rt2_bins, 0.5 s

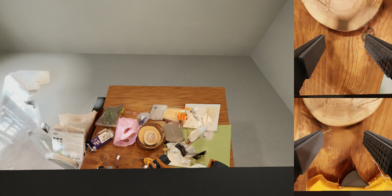R 225 30 26, 1 20 -98, 100 0 1, 58. L 222 179 23, 0 -19 -98, -100 0 0, 60. Base. Camera 57 1 1116, 62 -1 -78, -1 -100 0

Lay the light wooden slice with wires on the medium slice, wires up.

0 128 128 122 128 128 128 45 127 128 122 128 128 128 44 128 128 128
